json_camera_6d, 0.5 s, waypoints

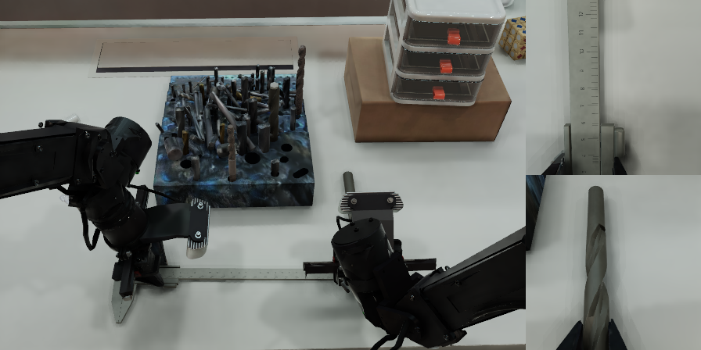R 135 99 850, -1 -24 97, 100 0 1, 16. L -142 131 822, 29 64 71, 0 74 -67, 29. Camera 718, 1 -66 -75
{"right": {"position": [0.135, 0.099, 0.850], "rotation": [0.002, -0.970, -0.244, 1.000, -0.001, 0.012], "gripper": 0.016}, "left": {"position": [-0.142, 0.131, 0.822], "rotation": [0.956, -0.197, -0.218, 0.000, 0.742, -0.670], "gripper": 0.029}}

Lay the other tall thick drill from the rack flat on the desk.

{"right": {"position": [0.137, 0.102, 0.857], "rotation": [0.004, -0.966, -0.257, 1.000, 0.005, -0.004], "gripper": 0.000}, "left": {"position": [-0.143, 0.131, 0.822], "rotation": [0.958, -0.194, -0.212, 0.003, 0.745, -0.667], "gripper": 0.018}}
